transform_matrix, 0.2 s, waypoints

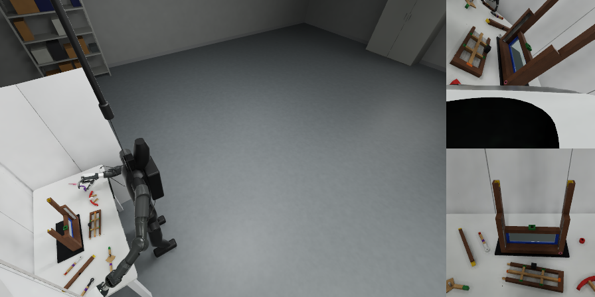R 405 -262 165, 54 80 -26, 66 -21 72, 43, tips -61 120 175, -55 186 167, -41 122 106, -58 127 97, -85 124 93. L 488 492 17, 3 -51 -86, 98 19 -8, 89, tips -4 96 189, -5 208 179, 5 124 115, 24 130 113, 45 130 116. Camera -29 1224 1692, -37 -59 -72, -84 53 0
right matrix: -0.520 0.663 0.538 0.405 0.558 -0.213 0.802 -0.262 0.646 0.718 -0.259 0.165; gripper: 0.043; thumb: -0.061 0.120 0.175; index: -0.055 0.186 0.167; middle: -0.041 0.122 0.106; ring: -0.058 0.127 0.097; little: -0.085 0.124 0.093
left matrix: -0.206 0.978 0.033 0.488 0.839 0.193 -0.509 0.492 -0.504 -0.077 -0.860 0.017; gripper: 0.089; thumb: -0.004 0.096 0.189; index: -0.005 0.208 0.179; middle: 0.005 0.124 0.115; ring: 0.024 0.130 0.113; little: 0.045 0.130 0.116

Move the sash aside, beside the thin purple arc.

right matrix: -0.520 0.663 0.539 0.405 0.558 -0.213 0.802 -0.262 0.646 0.718 -0.259 0.165; gripper: 0.050; thumb: -0.061 0.121 0.175
left matrix: -0.193 0.980 0.054 0.485 0.843 0.194 -0.501 0.491 -0.502 -0.051 -0.863 0.012; gripper: 0.095; thumb: -0.004 0.097 0.189; index: -0.005 0.207 0.179
